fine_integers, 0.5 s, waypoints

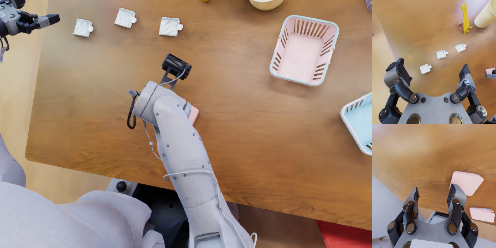R 322 21 57, 5 36 -93, -13 -92 -36, 72. L 452 344 238, 77 -23 -59, -26 -97 3, 121. Camera 323 -276 854, -4 26 -97, 35 -90 -26
32230,2088,5651,-27624,1886,-355,7216,45216,34389,23785,26594,-3273,13392,12060

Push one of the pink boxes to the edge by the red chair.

32382,3357,2396,-27791,1867,-322,6948,45216,34389,23785,26594,-3273,13392,12060
